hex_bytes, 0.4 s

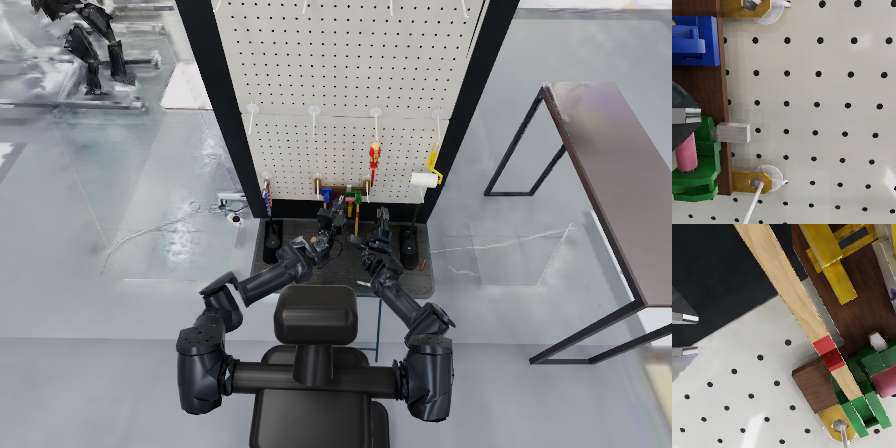R 180 1120 800, 17 -24 96, 46 -84 -29, 18. L 24 1028 782, 32 -2 95, 95 -3 -32, 0. Camera 1369, 0 83 55, 100 -1 0

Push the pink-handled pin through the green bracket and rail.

800800800800800800D387F186B8028037FC7F5FFF
